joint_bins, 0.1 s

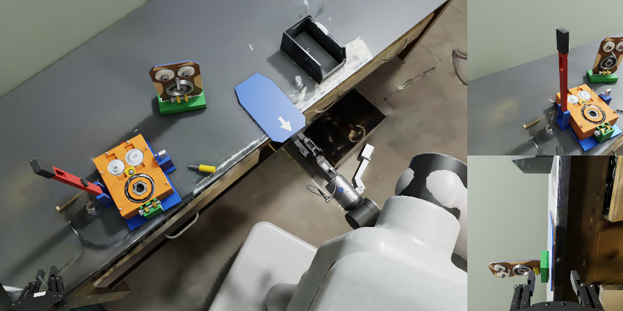R joints -52 5 7 -90 114 -10 52, 210 -387 2, 92 -38 0, 1 0 -100, 49. L joints -67 75 79 -104 -71 17 -23, 506 192 231, 56 -66 -50, -76 -65 0, 18. Camera 193 22 965, 16 -28 -95, -87 -49 0

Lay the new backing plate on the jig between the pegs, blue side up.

130 128 128 126 129 126 123 109 128 128 128 128 128 128 128 64
